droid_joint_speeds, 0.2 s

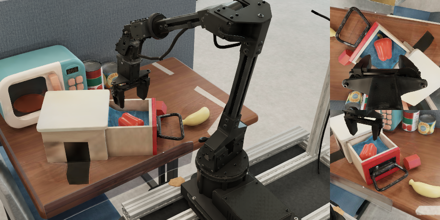R joints 14 -9 33 7 61 0, 237 72 139, 3 7 -100, -18 98 7, 53. Camera -443 399 635, 70 -42 -58, -52 -85 0

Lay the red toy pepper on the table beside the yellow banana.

[0.01, 0.11, 0.01, 0.01, -0.08, -0.13, 0.00]
